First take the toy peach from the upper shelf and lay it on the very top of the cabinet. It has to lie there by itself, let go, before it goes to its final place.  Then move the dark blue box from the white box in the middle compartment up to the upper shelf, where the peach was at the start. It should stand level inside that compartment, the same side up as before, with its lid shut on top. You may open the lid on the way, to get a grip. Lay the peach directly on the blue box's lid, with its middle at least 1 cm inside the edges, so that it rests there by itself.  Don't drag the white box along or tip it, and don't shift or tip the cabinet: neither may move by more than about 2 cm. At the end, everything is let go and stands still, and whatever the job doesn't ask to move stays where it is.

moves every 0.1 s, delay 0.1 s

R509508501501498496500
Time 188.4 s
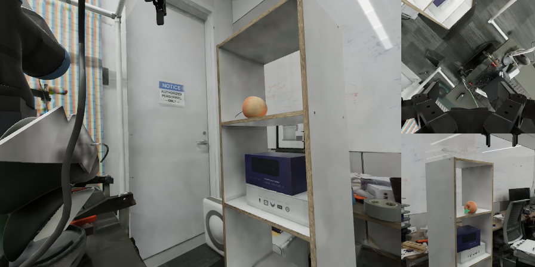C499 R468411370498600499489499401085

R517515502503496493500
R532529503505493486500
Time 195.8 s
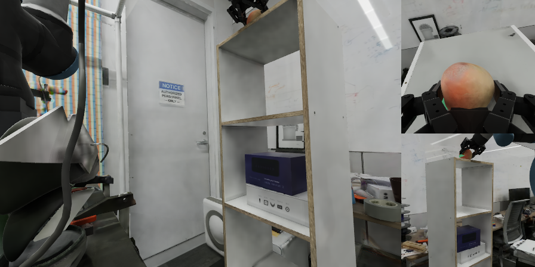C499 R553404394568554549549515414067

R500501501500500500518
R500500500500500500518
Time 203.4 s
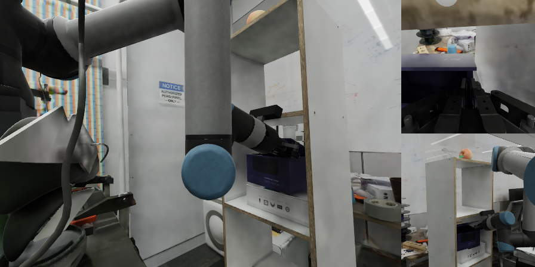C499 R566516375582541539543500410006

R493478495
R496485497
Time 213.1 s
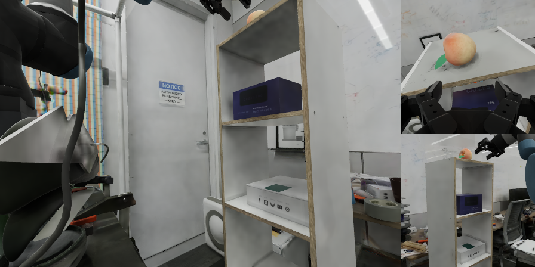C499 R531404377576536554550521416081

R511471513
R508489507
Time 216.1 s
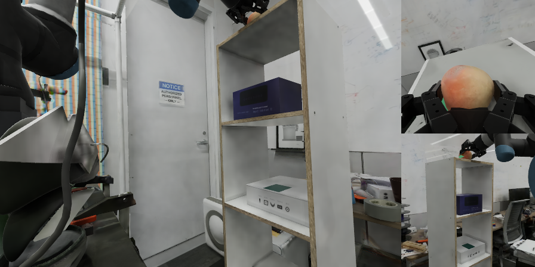C499 R553403394577534554548524416068

R497482498
R497483497
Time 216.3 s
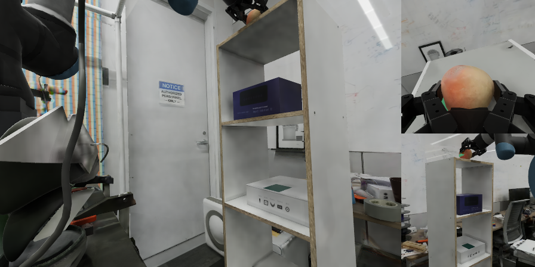C499 R553400394577534554549524416068

R499489498
R499495498
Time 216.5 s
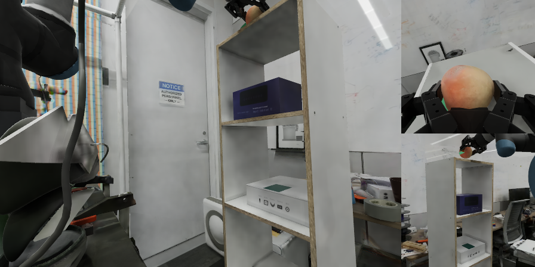C499 R552398394577534554549524416068

hold
hold
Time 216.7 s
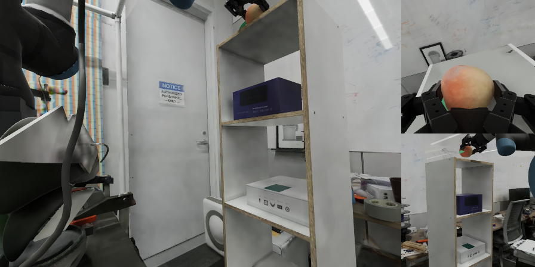C499 R552397393577534554549524416068

hold
R489500491
R479500484
R460500470
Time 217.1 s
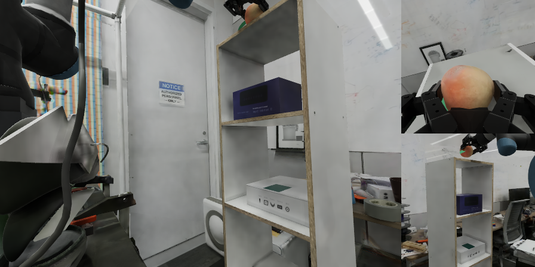C499 R550397392577534554549524416068

R449500463
R445516460
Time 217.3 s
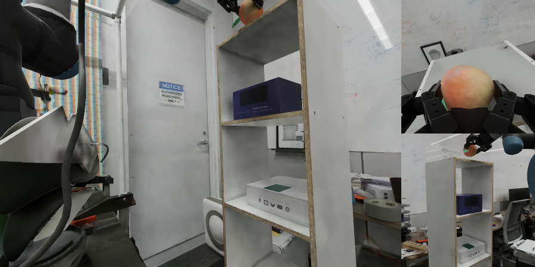C499 R542397386577534554549524416068

R450533464
R470557478
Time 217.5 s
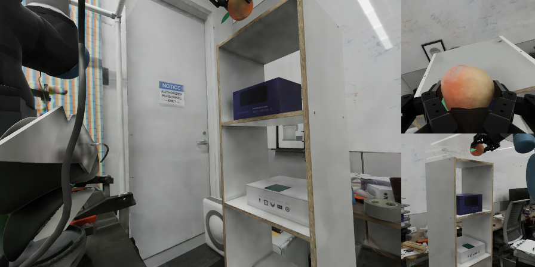C499 R532400379577534554549524416068

R486568490
R499577499
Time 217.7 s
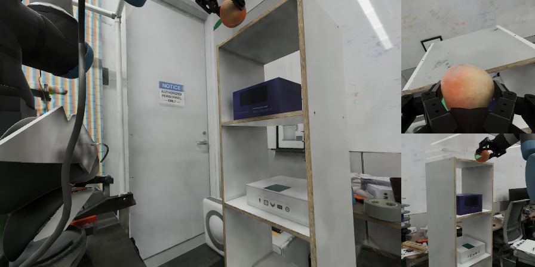C499 R527411375577534554549524416068

R499577499
R511572507
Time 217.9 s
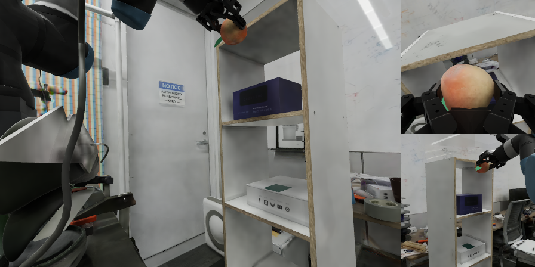C499 R527425375577534554549524416068

R521568515
R541546530
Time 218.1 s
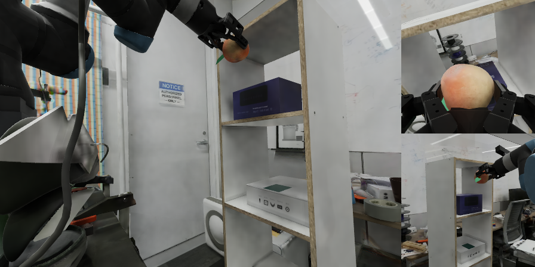C499 R529438376577534554549524416068

R552527539
R558508543
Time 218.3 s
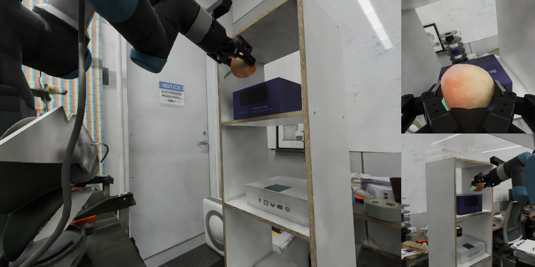C499 R537446382577534554548524416068

R554506540
R537509528
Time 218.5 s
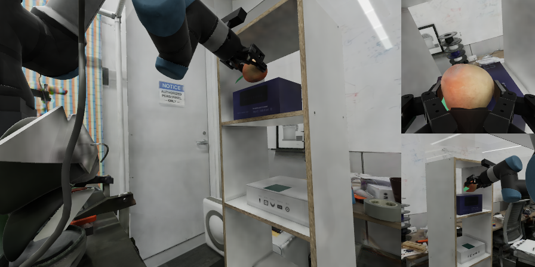C499 R548447390577534554549524416068

R521516517
R506514506
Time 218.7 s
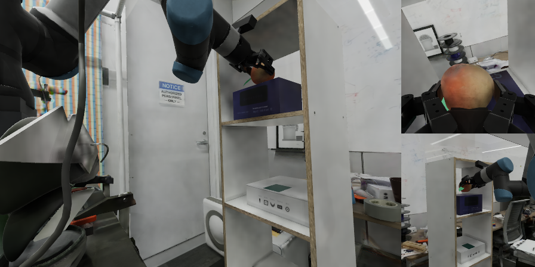C499 R555449394577534554549524416068

R503507503
hold
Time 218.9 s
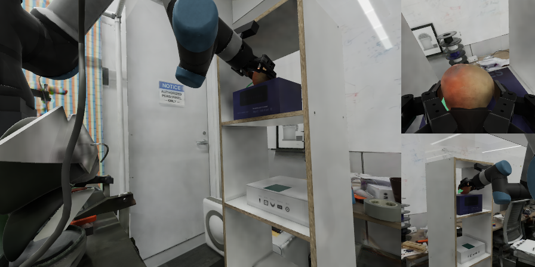C499 R556451395577534554548524416068

hold
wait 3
R499500500500500500517
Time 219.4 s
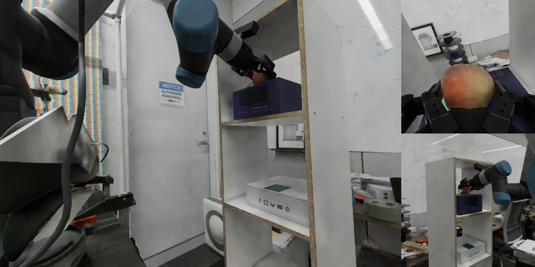C499 R556451395577534554548524416068

R499500500500500500517
R499500500500500500517
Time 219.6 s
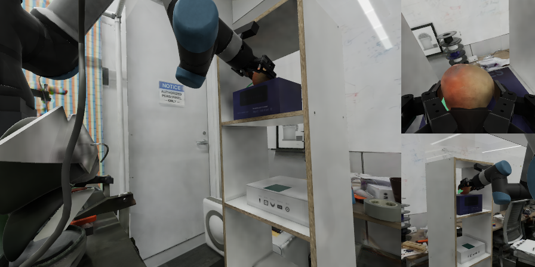C499 R556451395577535554548524416070

R499499499500500500513
R489496492
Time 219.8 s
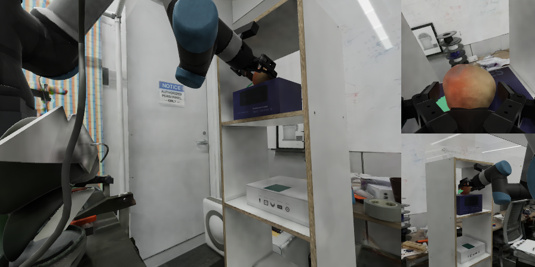C499 R556451396577535554548524416084

R478492484
R466488475
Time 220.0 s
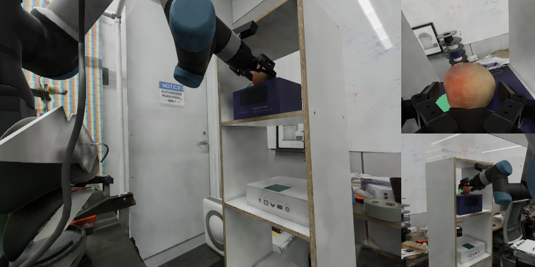C499 R553451394576535554548524416085

R460486470
R455485466
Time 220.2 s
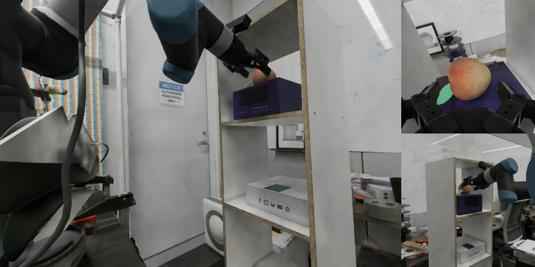C499 R547449390576535554548524416085

R454484465
R464487473
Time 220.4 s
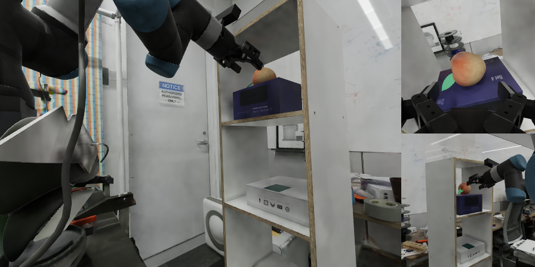C499 R538447384576535554548525416085

R474490480
R489495490
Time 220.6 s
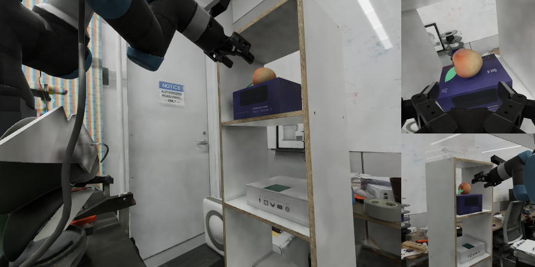C499 R532445379576535554548525416085

R496496495
R500498499
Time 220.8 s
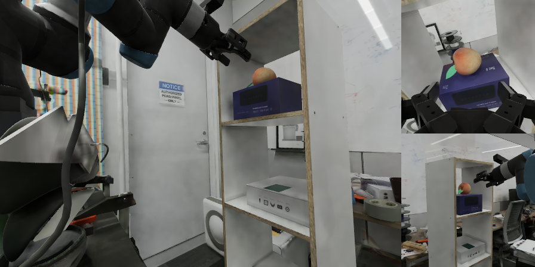C499 R530444377576535554548524416085

hold
hold
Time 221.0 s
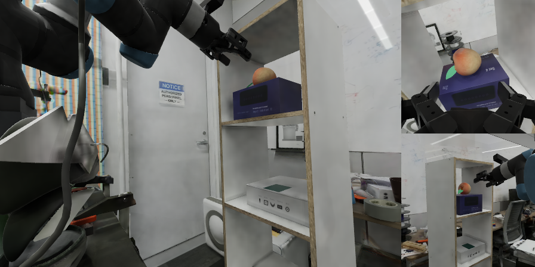C499 R530444377577535554548524416085

hold
hold
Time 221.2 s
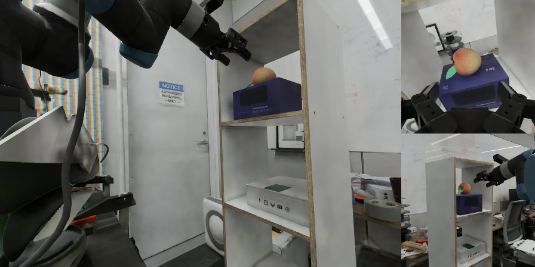C499 R530444377577535554548524416085

hold
hold
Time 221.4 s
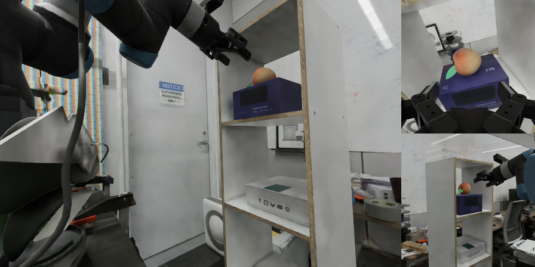C499 R530444377577535554548524416085

hold
hold
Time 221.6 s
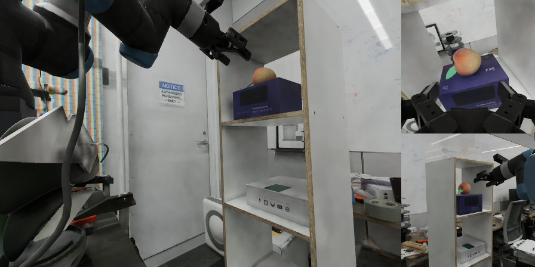C499 R530444377577535554548524416085

hold
hold
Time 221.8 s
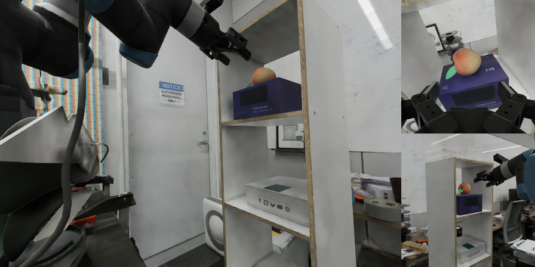C499 R530444377577535554548524416085

hold
hold
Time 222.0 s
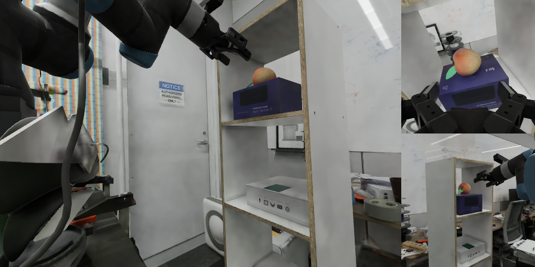C499 R530444377577535554548524416085

done
